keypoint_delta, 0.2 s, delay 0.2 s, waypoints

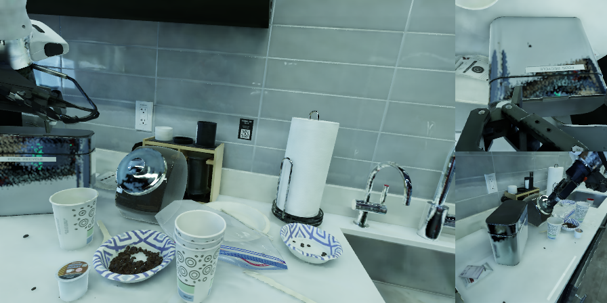R -411 90 453, -35 77 54, -90 -10 -43, 88. Camera 341, 2 20 98, 99 -11 0

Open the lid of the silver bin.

R462517520497485516504504500
